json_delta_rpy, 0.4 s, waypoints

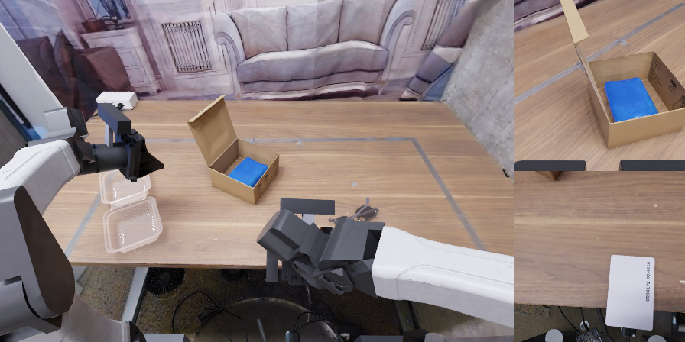R 167 -43 84, 57 10 -82, 3 -99 -10, 74. L 390 271 165, 63 -65 -42, -71 -70 1, 0. Camera -62 24 622, 69 1 -72, 1 -100 -1

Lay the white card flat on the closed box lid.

{"right": {"position": {"x": -9.5, "y": -25.2, "z": -80.8}, "rotation": {"roll": -6.2, "pitch": -4.7, "yaw": -4.9}}, "left": {"position": {"x": 0.1, "y": 0.1, "z": -0.1}}}
